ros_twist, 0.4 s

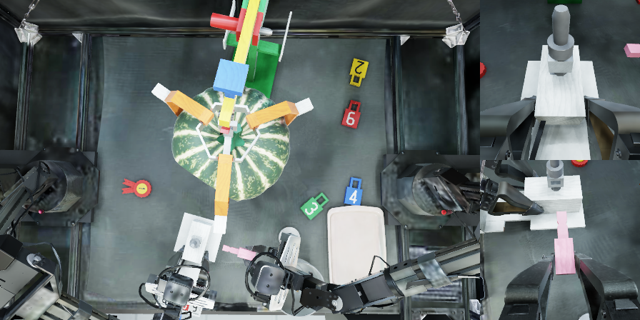R -149 -23 134, 21 74 -64, 96 -28 -1, 19. L -154 106 90, 77 -21 -61, -25 -97 1, 46. Camera 0 -2 853, 9 0 -100, 1 -100 0

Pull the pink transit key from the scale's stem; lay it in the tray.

right_twist: {linear: {x: -0.056, y: -0.259, z: 0.064}, angular: {x: -0.08, y: -0.08, z: -0.52}}
right_gripper: {position: 0.007}
left_twist: {linear: {x: 0.069, y: -0.019, z: -0.123}, angular: {x: 0.05, y: -0.03, z: -0.19}}
left_gripper: {position: 0.034}
